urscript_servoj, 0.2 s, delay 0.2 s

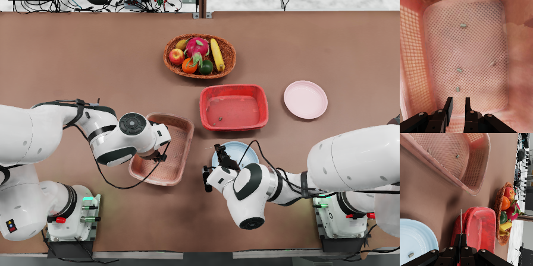R joints 72 8 14 -142 -86 127 53, 190 -46 136, 79 21 -58, 55 15 82, 4. L joints -64 -8 1 -163 1 153 -45, 164 209 84, 0 1 -100, -36 -93 0, 22. Camera -89 23 1049, 35 0 -94, -1 -100 0
servoj([1.2582, 0.1468, 0.2440, -2.4814, -1.5021, 2.2191, 0.9228]) # right
rq_move(243) # right
servoj([-1.1189, -0.1410, 0.0225, -2.8392, 0.0227, 2.6742, -0.7818]) # left
rq_move(193) # left

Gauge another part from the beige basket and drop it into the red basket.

rq_move(255) # right
servoj([-1.1158, -0.0678, 0.0159, -2.8820, 0.0421, 2.8002, -0.8100]) # left
rq_move(195) # left
